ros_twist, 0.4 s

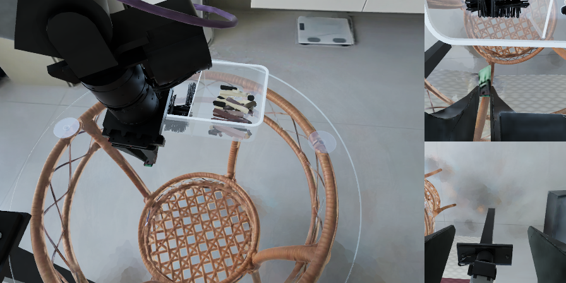R 271 -439 309, 48 1 -88, 1 -100 -1, 87. L 135 112 46, 28 -1 -96, -11 -99 -2, 12. Camera -97 -22 425, 56 9 -82, 9 -99 -4

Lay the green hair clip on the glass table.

right_twist: {linear: {x: 0.000, y: 0.000, z: 0.000}, angular: {x: 0.00, y: 0.00, z: 0.00}}
right_gripper: {position: 0.087}
left_twist: {linear: {x: 0.005, y: -0.006, z: -0.029}, angular: {x: -0.05, y: -0.02, z: 0.02}}
left_gripper: {position: 0.000}
